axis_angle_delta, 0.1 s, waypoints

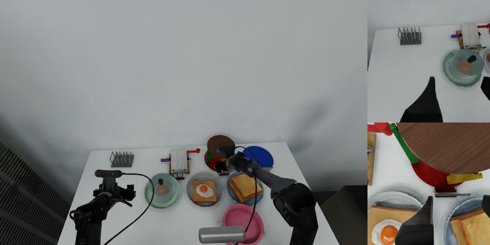R 428 -163 90, 43 0 -90, 5 -100 2, 75. L 262 294 261, 69 -8 -72, -11 -99 0, 71. Camera -101 59 959, 70 -2 -71, -5 -100 -2

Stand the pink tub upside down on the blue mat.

right position: -1.7 -1.3 2.9; rotation: 0.13 0.99 0.06 1.3; gripper: 8.2
left position: -0.6 -4.2 -0.5; rotation: -0.03 -0.18 -0.98 4.6; gripper: 6.2
